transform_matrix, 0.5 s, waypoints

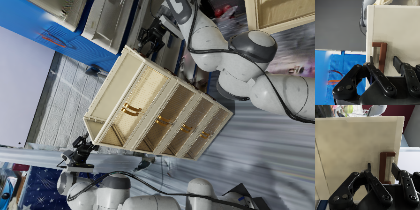R 634 64 875, -20 98 -2, 1 2 100, 50. L 528 541 875, 26 -97 1, -1 -2 -100, 50. Camera -139 -144 1373, 64 36 -67, -35 -64 -68
right matrix: -0.980 0.013 -0.199 0.634 -0.199 0.023 0.980 0.064 0.017 1.000 -0.020 0.875; gripper: 0.050
left matrix: -0.966 -0.015 0.260 0.528 -0.260 -0.018 -0.966 0.541 0.019 -1.000 0.014 0.875; gripper: 0.050

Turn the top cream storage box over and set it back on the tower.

right matrix: -0.980 0.012 -0.200 0.640 -0.199 0.024 0.980 0.040 0.017 1.000 -0.022 0.867
left matrix: -0.967 -0.016 0.254 0.518 -0.254 -0.011 -0.967 0.570 0.018 -1.000 0.007 0.876
